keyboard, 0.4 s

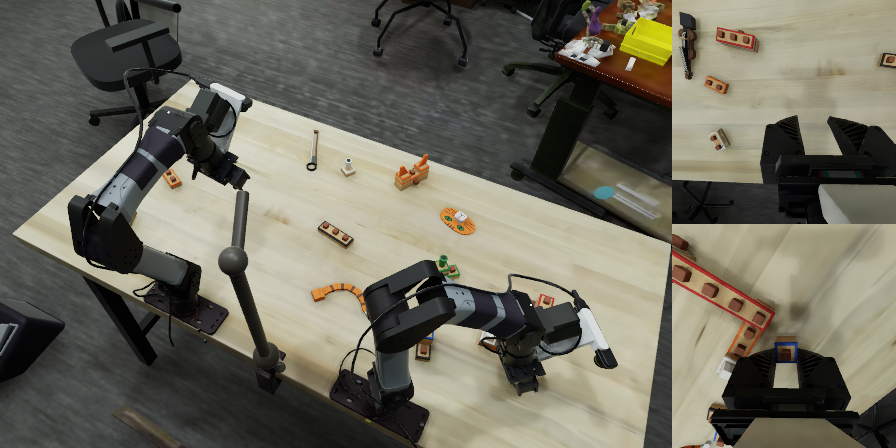R 378 1033 441, 25 97 5, 16 1 -99, 31. L -251 867 843, 12 91 39, 85 11 -51, 51. Camera 1064, 0 78 63, 100 0 0

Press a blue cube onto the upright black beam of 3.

R> a16 r62 w50 k3 q16 j2 x31 L> x1
